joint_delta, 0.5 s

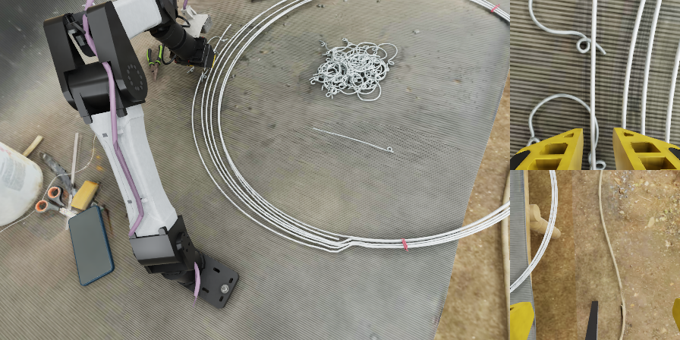R joints -13 77 96 -83 -6 -11, 276 -336 306, 46 0 -89, -1 -100 0, 94. L joints 32 134 107 -44 9 21, 460 550 26, 36 5 -93, 17 -99 1, 20. Camera 53 14 568, 29 40 -87, 47 -85 -24

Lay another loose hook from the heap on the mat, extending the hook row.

L505514511499495502501
